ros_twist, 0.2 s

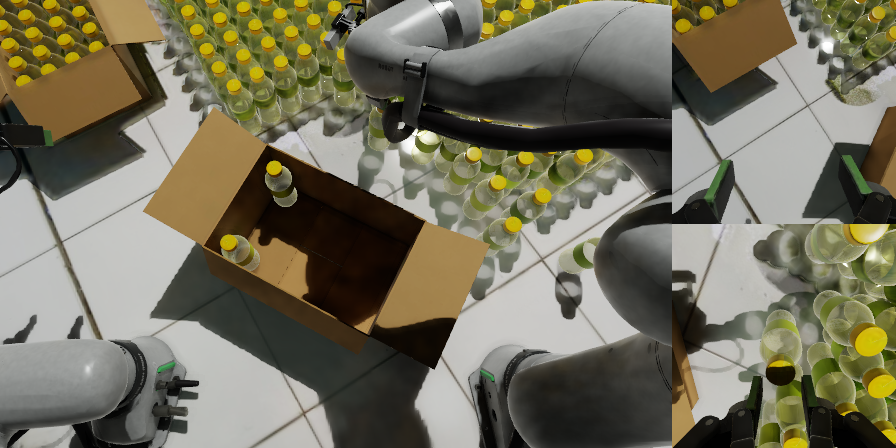R 532 -114 197, 0 -1 -100, 89 -45 0, 39. L 343 445 370, 44 -2 -90, 3 -100 4, 90. Camera 57 -47 925, 28 3 -96, 2 -100 -3

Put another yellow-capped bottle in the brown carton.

right_twist: {linear: {x: 0.000, y: 0.000, z: 0.000}, angular: {x: 0.00, y: 0.00, z: 0.00}}
right_gripper: {position: 0.039}
left_twist: {linear: {x: 0.000, y: 0.000, z: 0.000}, angular: {x: 0.00, y: 0.00, z: 0.00}}
left_gripper: {position: 0.090}
